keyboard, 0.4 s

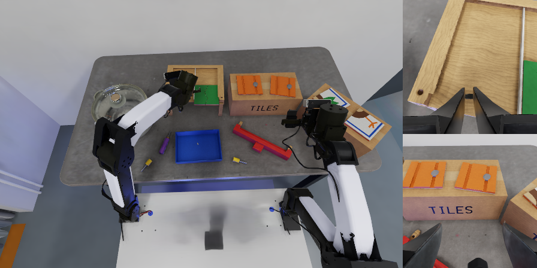R 325 602 405, 2 53 85, 100 0 -2, 61. L -109 699 574, -15 71 69, 98 0 20, 9. Camera 862, -2 88 47, 100 2 0

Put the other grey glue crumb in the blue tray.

L> d16 f6 s38 i1 e3 x9
